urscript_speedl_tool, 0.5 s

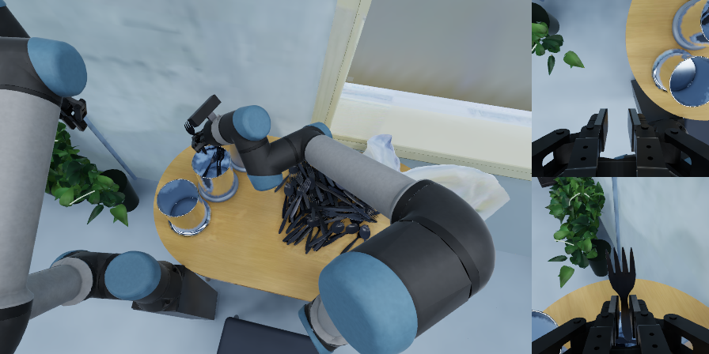R -193 684 503, -60 70 38, 54 0 84, 10. L -447 534 434, 0 100 -2, 97 0 -23, 20. Camera 975, 0 88 48, 100 -1 0

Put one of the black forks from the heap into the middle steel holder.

speedl(in_tool([-0.193, -0.005, 0.151, 0.00, 0.00, 0.00]), a=5) # right
rq_move(255) # right
speedl(in_tool([0.000, 0.000, 0.000, 0.00, 0.00, 0.00]), a=5) # left
rq_move(196) # left
